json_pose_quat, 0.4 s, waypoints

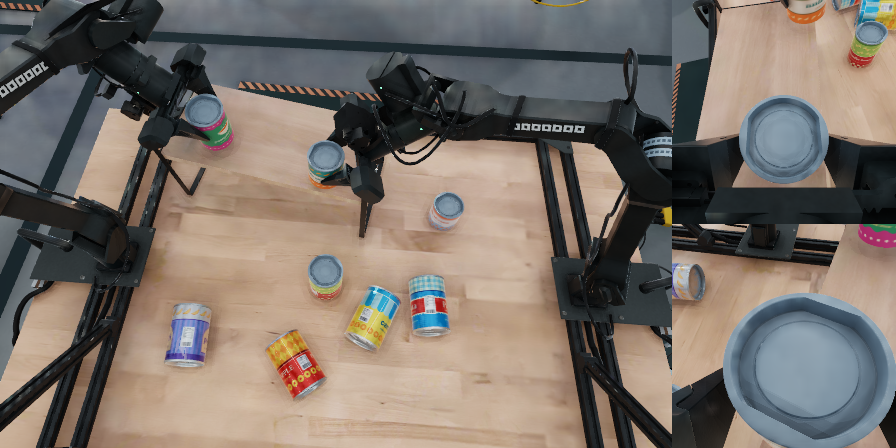R 126 57 210, -13 80 -59, 99 17 0, 61. L 193 266 226, 0 -64 -77, -97 17 -14, 63. Camera -283 20 810, 45 2 -89, 7 -100 2
{"right": {"position": [0.126, 0.057, 0.210], "rotation": [0.344, -0.575, -0.682, -0.293], "gripper": 0.061}, "left": {"position": [0.193, 0.266, 0.226], "rotation": [0.213, 0.586, -0.735, 0.267], "gripper": 0.063}}

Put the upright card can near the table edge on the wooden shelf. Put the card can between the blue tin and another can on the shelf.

{"right": {"position": [0.161, 0.067, 0.198], "rotation": [0.338, -0.587, -0.673, -0.297], "gripper": 0.050}, "left": {"position": [0.224, 0.276, 0.220], "rotation": [0.212, 0.698, -0.630, 0.266], "gripper": 0.052}}
